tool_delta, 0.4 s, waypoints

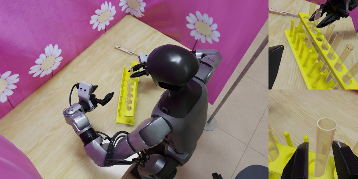R 1 910 630, -92 35 -20, -20 3 98, 23. L -109 833 492, 59 26 76, 80 -28 -53, 81. Camera 1027, 1 86 51, 100 -2 0

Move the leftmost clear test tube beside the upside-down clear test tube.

R501490475501501500499 L500500500500500500501
